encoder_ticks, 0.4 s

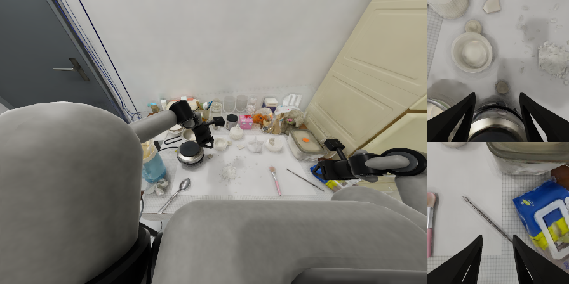R joints 37 49 62 -144 91 90 19, 333 -375 90, 43 0 -90, 1 -100 0, 39. L joints -36 48 -43 -123 10 59 -51, 486 78 99, 11 -40 -91, -96 -27 0, 58. Torso joints 542. Base. Camera 61 59 542, 69 0 -72, 1 -100 0
2469,2606,2754,413,3087,3067,2270,39,1639,2597,1558,653,2158,2723,1463,58,542,0,0,2048

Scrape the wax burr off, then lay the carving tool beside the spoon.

2469,2606,2754,413,3087,3067,2270,39,1639,2598,1558,653,2158,2723,1464,60,542,20,3,2048
